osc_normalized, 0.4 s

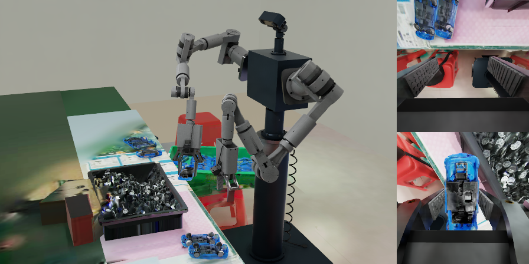R 426 150 125, 16 26 -95, 85 -53 -1, 55. L 380 427 156, 1 -2 -100, 1 -100 2, 81. Camera 930 1680 888, -32 -88 -34, -94 34 0

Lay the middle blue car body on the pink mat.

[-0.002, -0.001, -0.148, 0.000, 0.000, 0.000, -0.10, 0.000, 0.000, 0.000, 0.000, 0.000, 0.000, -1.00]
